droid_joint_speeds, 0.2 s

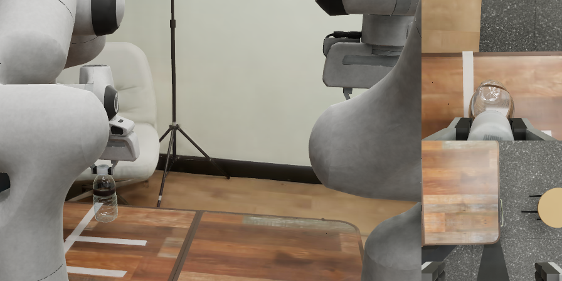R joints 0 -37 1 -159 1 119 46, 323 -248 448, -4 1 -100, -2 -100 -1, 78. L joints 9 52 4 -91 -5 143 61, 668 397 148, 0 0 -100, 0 -100 0, 32. Camera -571 -105 694, 93 16 -33, 17 -99 0

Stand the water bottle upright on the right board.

[0.00, 0.00, 0.00, 0.00, 0.00, 0.00, 0.00, 0.00, -0.02, -0.19, 0.01, -0.13, 0.01, -0.05, -0.02, 1.00]
